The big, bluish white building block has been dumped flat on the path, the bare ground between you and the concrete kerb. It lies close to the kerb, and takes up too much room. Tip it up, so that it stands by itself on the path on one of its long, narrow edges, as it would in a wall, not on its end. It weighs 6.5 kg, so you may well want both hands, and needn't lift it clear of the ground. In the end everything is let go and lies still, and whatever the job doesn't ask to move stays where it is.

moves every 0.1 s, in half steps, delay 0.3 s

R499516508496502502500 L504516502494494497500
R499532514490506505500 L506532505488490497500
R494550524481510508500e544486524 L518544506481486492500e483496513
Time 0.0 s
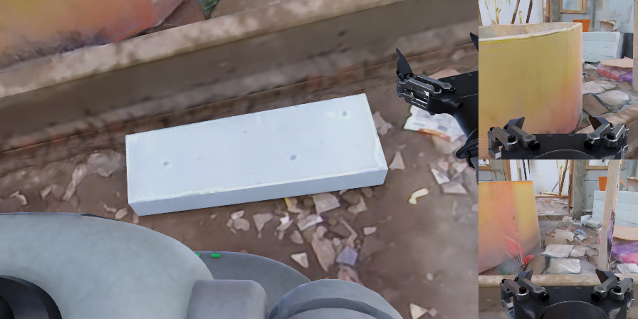C564 R551639354485525596599499515098e551644195 L378640368531528591594502467097e353646213

R491560529479512510500e557482533 L521552508477480490500e464486523
R485568531477508508500 L526560506477482492500
R487570531479508508500 L528560506478486494500
R491562529485508507500e538496542 L523552508482488494500e459486536
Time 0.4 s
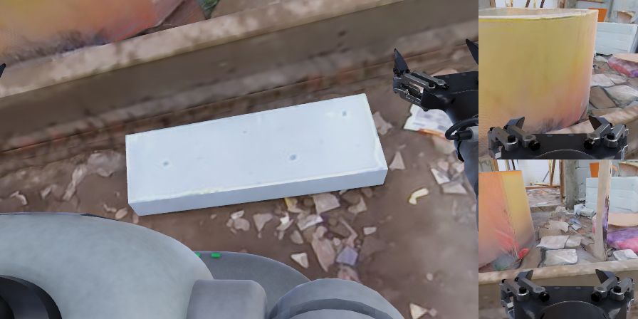C564 R551647358491535593600506507098e555644200 L378650369521539590598493480097e350645216

R489564529485506507500e545486540 L521554508484488495500
R491570529482506504500 L517562510482486494500
R493572532481508506500 L515570509481484492500e488514547
R492546519490504505500e531486533 L505546507488490497500e477492532
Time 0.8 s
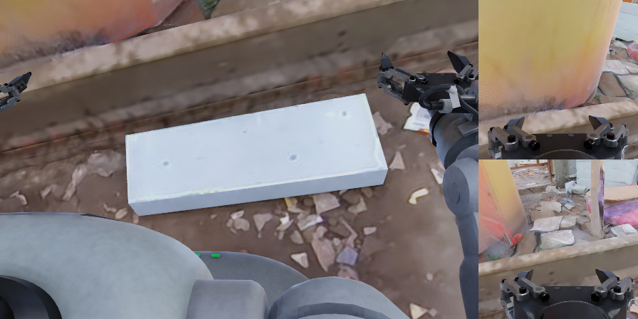C564 R550660364495545589599512500098e562644208 L382661371514550586599487492097e344644223

R494546518490504503500e535482533 L505546507488492497500
R496560524486508505500 L505562509482486496500
R493572530483508507500 L511574509481484492500e501522554
R492548517490504505500e525488538 L509544507488490495500e474490540
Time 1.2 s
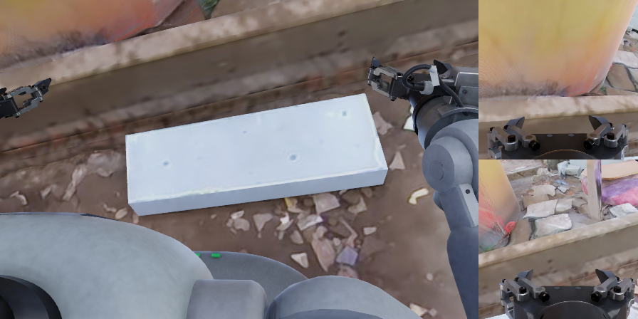C564 R549670369497553585599515494098e568644218 L384671372508558581598483502097e342646231

R494548518490506505500e533480539 L501548506488490499500
R500560524484506503500 L507560509482486496500
R495572530481508506500 L511576509479484492500e507520555
R494546518490506505500e515496539 L505544509488490495500e478488542
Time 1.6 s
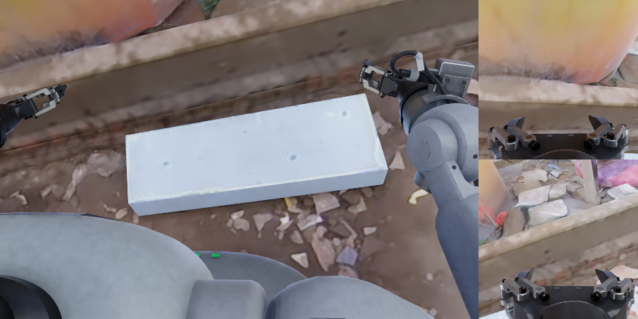C564 R548680374499560580597518487098e571645227 L386681374503565576597480513097e341649239

R492548517490506505500e519488540 L499548506488490499500
R500560522486506503500 L505562509484486497500
R497572530483508507500 L511574509480484494500e513518553
R493550515490506505500e506498541 L503546506486490497500e482488545
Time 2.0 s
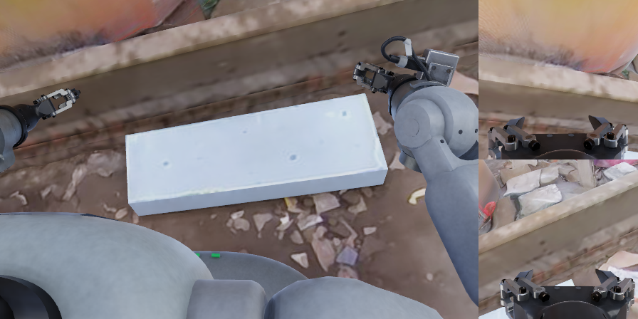C564 R547691378500567574596521481098e572647236 L388691375500573569595478523097e342651248

R492548517490506505500e510490543 L499546508488490499500
R500560522484506503500 L503560508484486497500
R499572528481510506500 L511576507479484492500e524518548
R492548517490506505500e500498540 L501546506486488497500e499496538
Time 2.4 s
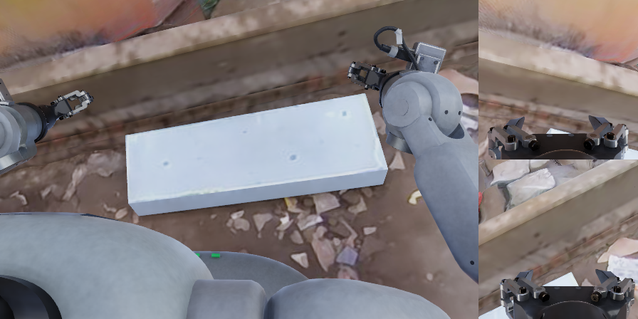C564 R545701383501573568594522475098e572648246 L390701377497579561591478534097e344654256

R492548517490506505500e506488543 L497546506488488499500
R502560522486508505500 L505562507484486497500
R499574528483510507500 L509576507480484494500
R493548515488506505500e494496542 L502548504486490497500e511502531
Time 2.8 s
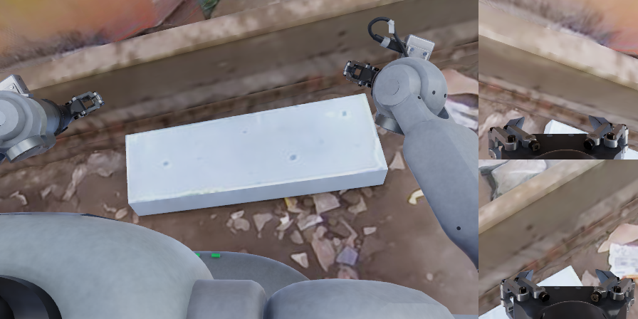C564 R545711388501579561592523468098e570649256 L393711378495585552587478544097e348657264

R493546515488506505500e498488548 L502548504486488497500e511500535
R502558522484508505500 L501558508480484496500
R500566522483510507500 L508564505480482494500
R492564523481510508500e474498566 L503564506478480494500
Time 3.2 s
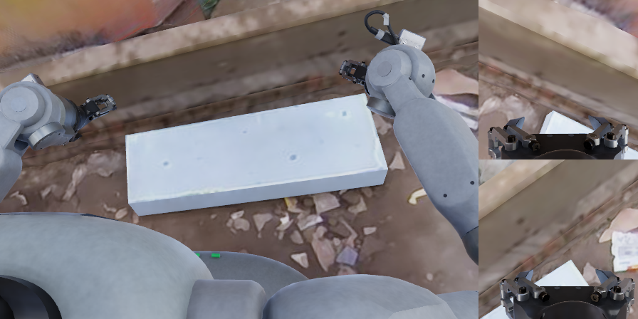C564 R544721393501584554589524461098e567650266 L395722380494590543582480554097e354660270

R494560524479512508500e477488572 L504564502476480494500e536506547
R502548518484510503500 L502550504480484494500e522500544
R499544510486508505500 L496542502482486496500
R495538510485508507500e483484551 L500538502482486496500
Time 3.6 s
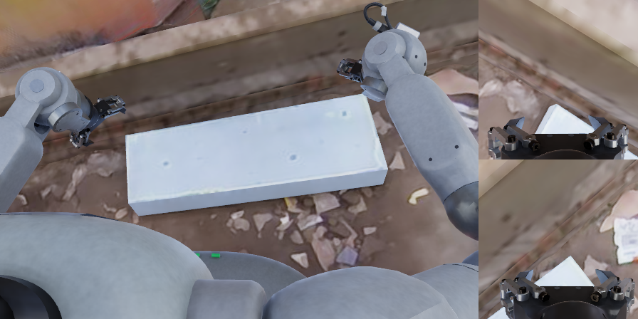C564 R543733398499590543584523452098e563649278 L398734381495596528573484566097e361662278

R497530512488508505500e489476551 L502532500484486497500
R503526508490506501500 L498526500486488497500
R502520500492504501500 L496518500492492497500e494488522
R498514502494502501500 L496516500494494499500e486486519
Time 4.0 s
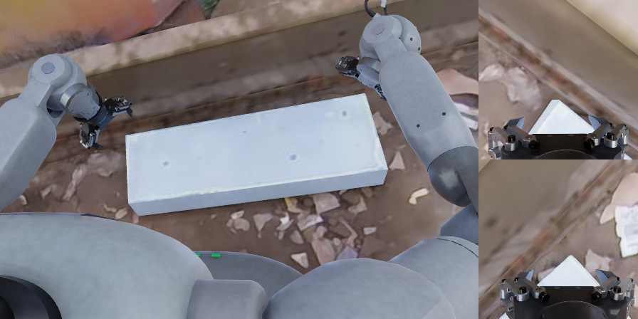C564 R542739401498594534581522445098e559647288 L399740382496599517567490574097e366662286

R497514506496502502500e500480526 L492518499494496501500
R497516506496502502500e501476528 L496518500494494499500
R508516503494502499500 L498518498492494497500
R508518501494504501500 L500518498492494497500
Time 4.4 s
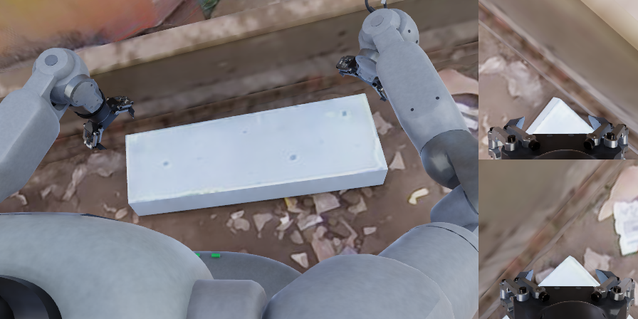C564 R541742402496595531579522442098e557645293 L399743382497599512563492577097e367661290

R498512504 L496512500496496500500e490486517
R498506502e501488512 L496508498e485488511
Re505488509 L490504499
R506500499 L496504498
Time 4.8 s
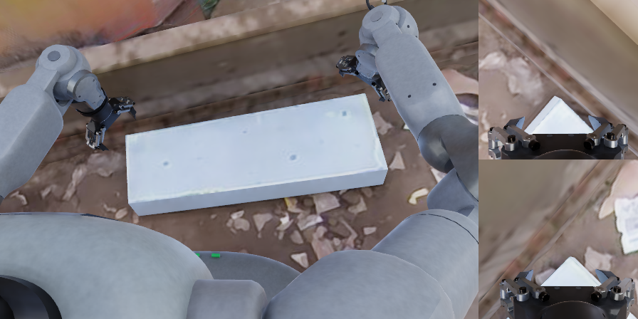C564 R542745403497596528578520440098e556643297 L401745382499600509561494579097e368660292

R506502499 L496504498
L496504498
L496504498
hold
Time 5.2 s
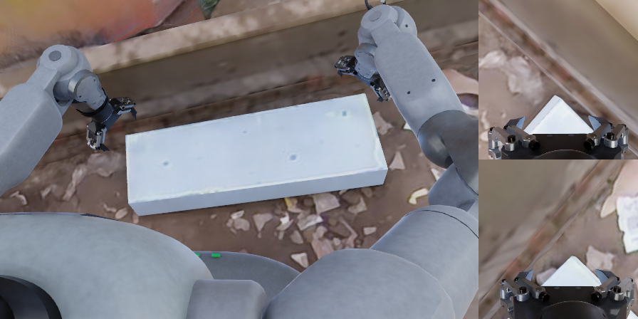C564 R542745403496596528578520441098e556641298 L400745382498600509561494579097e366659293

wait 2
R504510502500500500492 L501510508500500502492
R507518507500500500492 L505520516500500504492
R507534507500498500484 L512532519498500504484
R505542509500498500485 L510540519498500504486
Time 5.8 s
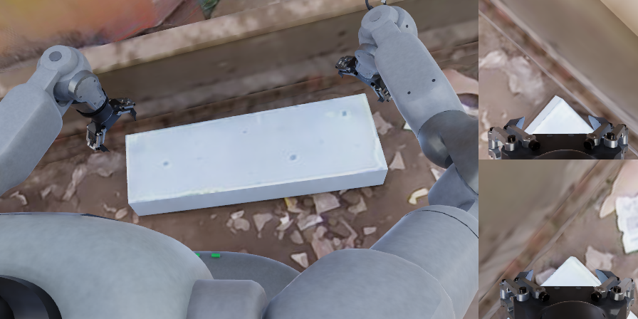C564 R543746403496596528578520440096e556642299 L399746383497600508560495579095e368659294

R504554502500500500489e471496528 L503550508500500502490
R500556500e467498529 L498554498e511498511
R505540494 L499538492e503496508
R500534496 L499530494
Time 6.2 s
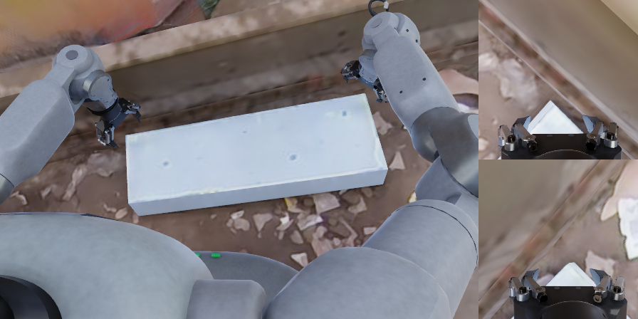C564 R543753405495596529578522441078e552642302 L401754387495599509561496579077e372659298

R498530502 L500528502
R496530500 L500530498
R496526498 L502524496498500500495
R496520500 L502518500498500500495
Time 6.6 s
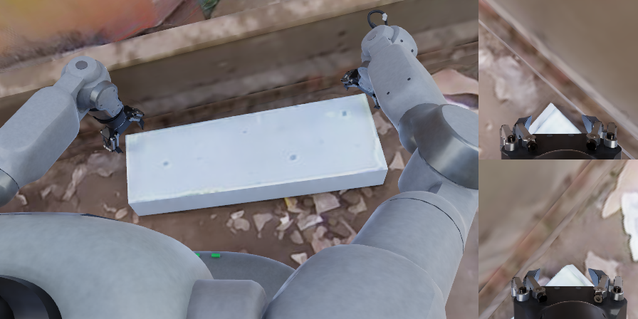C564 R544761405496596529578521441077e547642305 L400761386495600509560496580077e373659299

R498518500 L502516500
R498514500498500500492 L504512498500500500493
R496512498498500498492 L504510496500500500493
R494508497500500498486 L508506497500502500489
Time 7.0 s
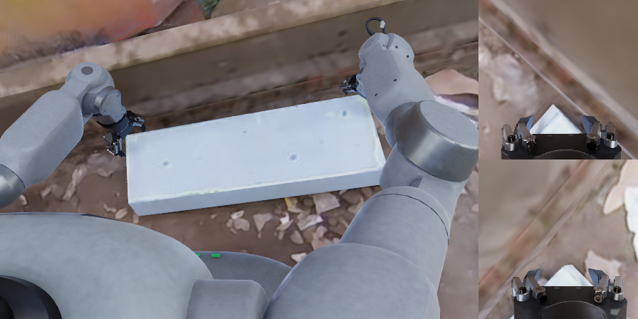C564 R544765405496596529578521441077e542643308 L400765386495600508560497580073e375659300

R492504497500500500490 L509506495500502500493
R493506493500498502487e504494504 L510504495500500500488
R495506493498498500491e504492504 L511504493498500500491
R495506491498496498486 L513504491498500500486
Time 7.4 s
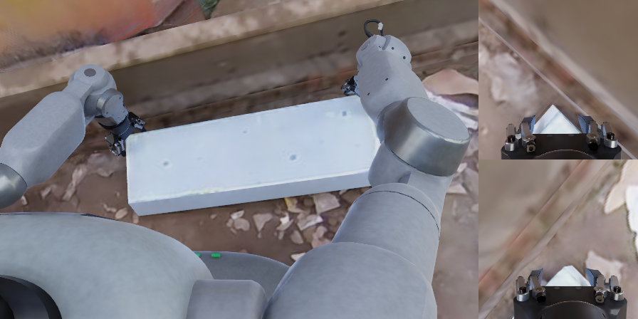C564 R543767405497596529578521441063e539642309 L400766386495600508561497579062e376659300

R493508491498498498487 L513506489498502498492
R493508491498500500492 L515506489498502498492
R493508491498500500492 L515506489498502498492
R493508491498498500492 L515506489
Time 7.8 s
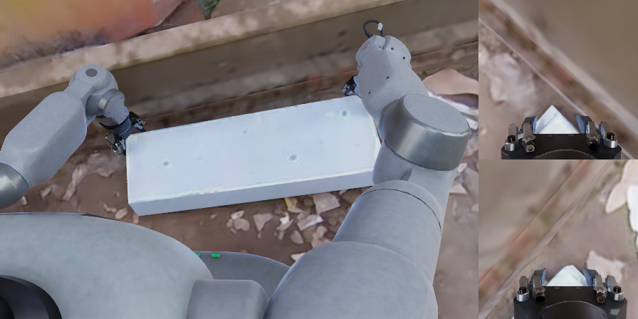C564 R543766405497596529578521441060e540642310 L400766386494599509560497580060e376659300

R491508491 L513506489
R493508491 L513506489
R493508491 L515506489
R493508491 L515506489
R493508491 L515506489
R493508491 L513506489
R493508491 L513506489
R493508491 L515506489
R493508491 L515506489
R493508491 L513506489
R489510489 L519506488
R483512488 L525508486
R483506488500498502490 L525508486502502496490
R481498484502498504490 L526508484505502492490
R480488480504496504490 L526508482509504489490
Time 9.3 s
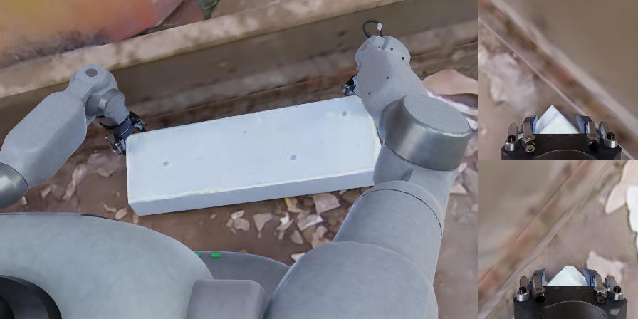C564 R544766405497596529578520441059e542642309 L400766386493599509560497580059e375660299

R478480478505496507490 L526506482513504489490
R478472472507494511490 L528490478515504489490
R481466466507492515490 L528472474517504491490
R482460458506488519490e579474447 L529458468519506492490
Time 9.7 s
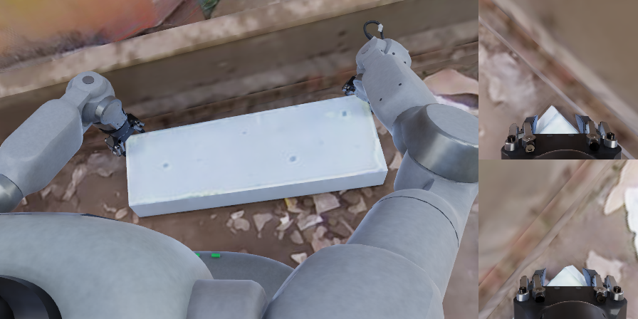C564 R543763404497594533578524442058e550641303 L400767386497599516560489580058e371661294

R480456454508488519490e577468445 L529452462521508490490
R485454446515488515490 L530448457525508490490
R485452442521490512490 L528446452527508494490
R486452436525490510490 L529446448528508497490
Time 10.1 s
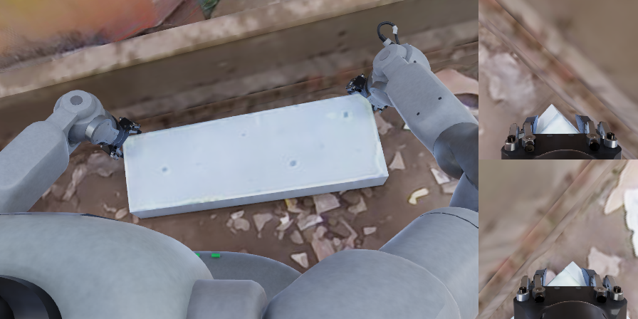C564 R543754400486590541577536447055e564638292 L401759384501595531559474576057e362661282

R488454435527492508490 L529448444530508497490e462490406
R490458429523490510490 L527452440527510494490e464484408
R491462425519488510490 L528454436523512490490
R493468423515484511490 L524460434519514490490
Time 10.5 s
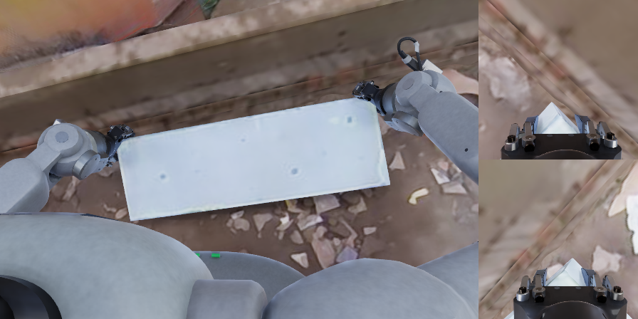C564 R543742393479579558576550460054e578631277 L402748378503585553561457566056e351659265

R493470421515482511484 L522462432517516489490
R493476419511480511484 L520466432515518487484
R493480419509478511484 L518468431513522485484
R495484419507476509488e516474457 L516472431513524487484
